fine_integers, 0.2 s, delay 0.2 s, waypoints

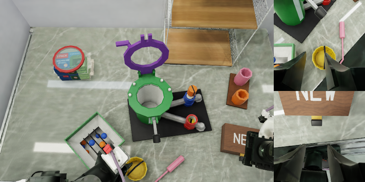R 132 -344 108, 24 -4 -97, -16 -99 0, 44. L 113 58 155, 63 -65 -42, -71 -70 3, 35. Camera 6 -4 869, 43 5 -90, 5 -100 -3
13160,-34366,10769,30891,-2469,3766,4354,11305,5752,15458,21631,-8769,13624,3505

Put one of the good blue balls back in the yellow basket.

13172,-34394,10786,30821,-2391,4012,4362,11982,12791,14458,23850,-10102,10725,3562
